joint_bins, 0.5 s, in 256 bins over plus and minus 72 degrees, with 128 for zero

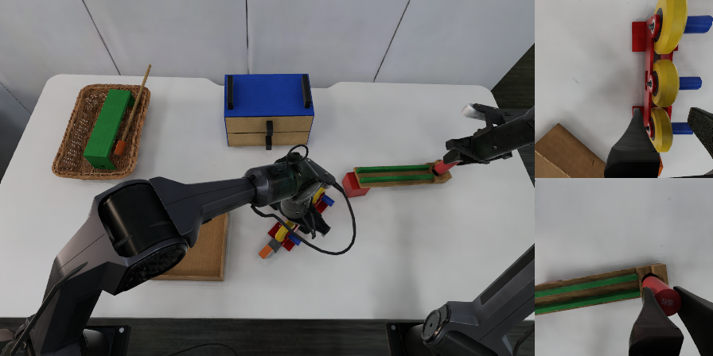R joints -32 123 -89 20 57 -41, 402 -484 84, 20 22 -95, -1 -97 -23, 28. L joints -57 129 -93 2 52 -15, 259 -78 68, 9 -9 -99, -67 -74 1, 56. Camera 0 10 733, 47 -4 -88, -2 -100 3

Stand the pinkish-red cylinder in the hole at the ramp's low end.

129 130 131 129 124 127 0 128 128 128 128 128 128 145
